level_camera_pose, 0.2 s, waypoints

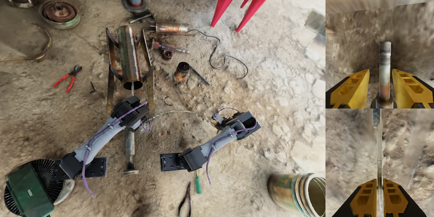R 606 964 259, -18 98 11, 59 2 81, 8. L -62 1004 244, -23 92 32, 97 21 10, 42. Camera 1025, 17 92 35, 98 -18 0
R652741315482598511559502581008 L484751311477592532597521510042

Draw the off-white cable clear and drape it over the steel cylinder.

R652741315482598511559501581000 L484751311476592531597522510044
